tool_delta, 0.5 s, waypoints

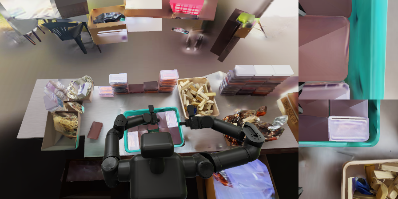R 300 1195 395, -3 96 28, 99 0 11, 107. L 18 1408 484, -2 98 20, 99 0 12, 97. Camera 1436, -1 89 46, 100 1 0

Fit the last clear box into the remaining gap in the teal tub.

R500500500 L510484449501499500509
